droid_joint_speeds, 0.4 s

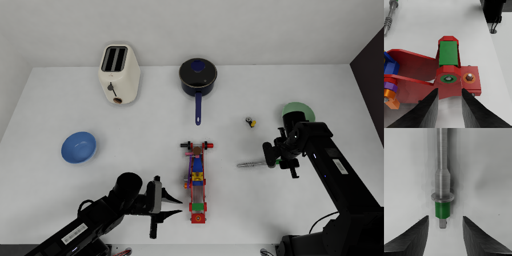R joints -1 91 70 -63 4 -95, 305 -316 53, 6 -6 -100, 100 8 5, 34. L joints -39 56 26 -10 42 31, 133 46 105, 0 -88 -48, -100 0 1, 20. Camera 56 -1 805, 44 1 -90, 0 -100 -1

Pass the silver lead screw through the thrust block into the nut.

[0.00, 0.01, 0.01, 0.00, 0.00, 0.00, 0.62, 0.00, 0.00, 0.00, 0.00, 0.00, 0.00, 0.77]
